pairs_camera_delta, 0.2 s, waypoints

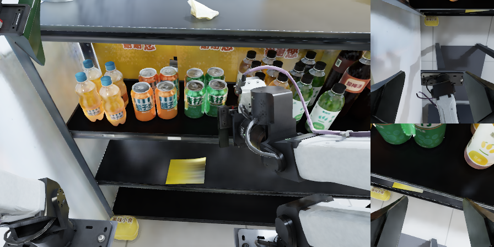R 136 17 593, -15 -28 95, 98 -14 12, 78. L -291 -116 373, 2 30 95, 100 3 -4, 87. Camera 790, 0 -71 -71

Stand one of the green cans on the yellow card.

R: position x=-10 y=-18 z=+8 rotation rx=+6.1 ry=-1.2 rz=+1.9 grip=-1
